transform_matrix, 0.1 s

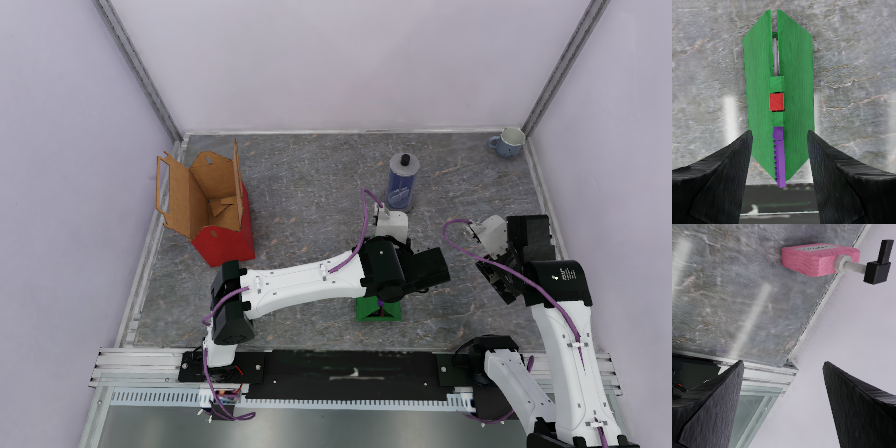R 156 -360 202, 49 -22 -84, 45 -77 46, 65. L 182 -72 193, 69 -2 -72, -4 -100 -1, 44. Camera -153 -5 970, 50 4 -87, 2 -100 -4
right matrix: 0.752 0.445 0.486 0.156 0.600 -0.768 -0.224 -0.360 0.273 0.460 -0.845 0.202; gripper: 0.065
left matrix: 0.723 -0.036 0.690 0.182 -0.031 -0.999 -0.020 -0.072 0.690 -0.007 -0.724 0.193; gripper: 0.044

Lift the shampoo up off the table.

right matrix: 0.821 0.210 0.530 0.180 0.395 -0.880 -0.263 -0.372 0.411 0.426 -0.806 0.213; gripper: 0.067
left matrix: 0.714 -0.031 0.699 0.185 -0.037 -0.999 -0.006 -0.071 0.699 -0.022 -0.715 0.190; gripper: 0.043
